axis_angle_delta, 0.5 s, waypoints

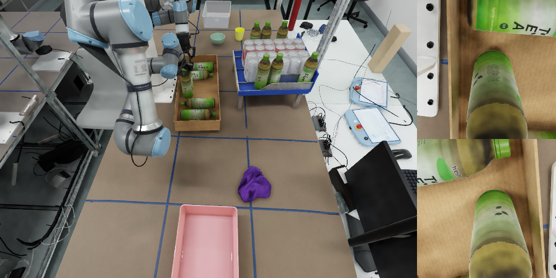R 218 -64 207, 6 45 -89, -99 14 0, 55. L 216 7 208, 6 -45 -89, 99 13 0, 56. Camera 436 -1129 1015, -5 58 -81, 100 5 -3

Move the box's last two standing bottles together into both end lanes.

right position: 0.0 -0.1 -0.6; rotation: -0.12 -0.15 -0.98 0.4; gripper: 0.4
left position: -0.1 0.1 -0.6; rotation: 0.53 -0.47 0.71 0.3; gripper: 0.4
